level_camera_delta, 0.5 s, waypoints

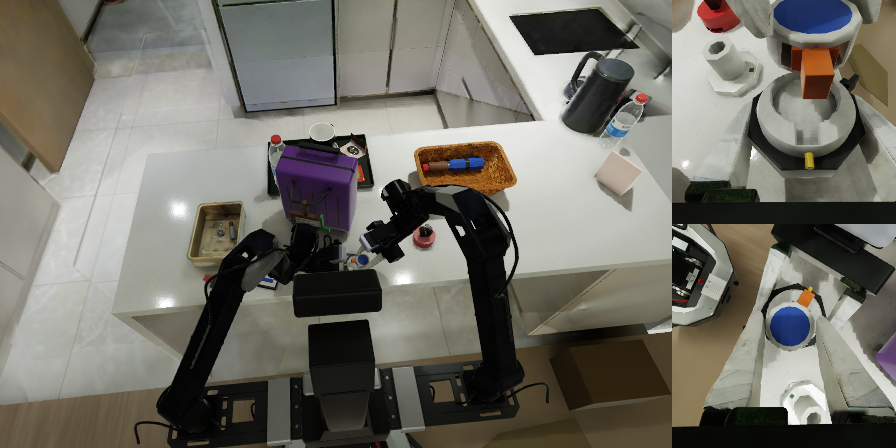R 55 905 485, -62 76 -18, -50 -21 84, 35. L 33 970 495, 92 39 6, 0 14 -99, 68. Camera 1018, -2 83 55, 100 2 0

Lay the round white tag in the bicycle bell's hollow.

R496514499500500500465 L500500500501500499459
